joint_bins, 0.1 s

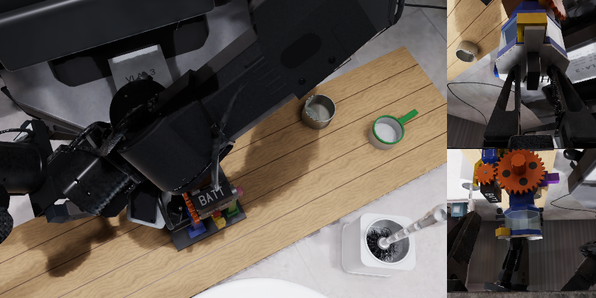R joints 36 87 -26 -25 9 111, 206 -108 378, -2 61 -79, -100 -6 -2, 100. L joints -64 124 -109 67 34 -30, 222 23 393, -18 16 -97, -56 -83 -3, 24. Camera 427 4 912, -33 12 -94, 34 94 0

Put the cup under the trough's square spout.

128 128 128 128 128 128 254 127 128 124 132 128 127 62
